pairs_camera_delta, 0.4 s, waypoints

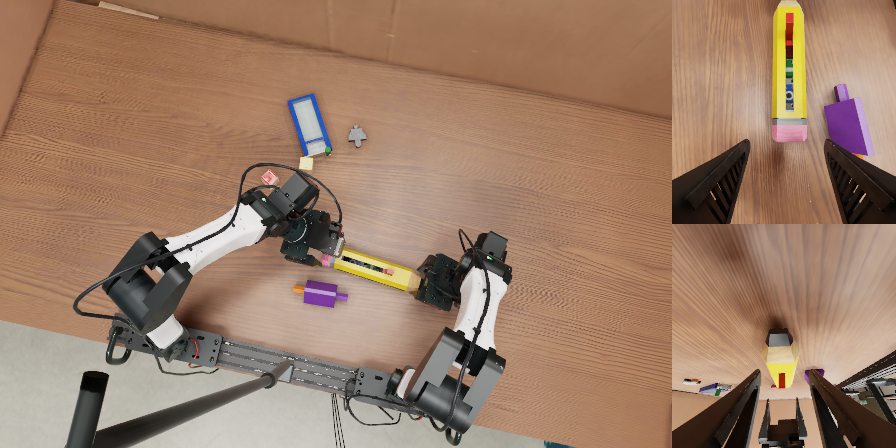R 177 123 1109, -46 7 89, -33 91 -24, 50. L -31 47 1123, 50 36 79, -31 93 -22, 73. Camera 1172, 0 -24 -97

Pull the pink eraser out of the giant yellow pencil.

R: position x=-3 y=-2 z=+5 rotation rx=+1.7 ry=-1.0 rz=-0.5 grip=+1 | L: position x=-4 y=+5 z=+11 rotation rx=-0.1 ry=-1.9 rz=+0.5 grip=+1
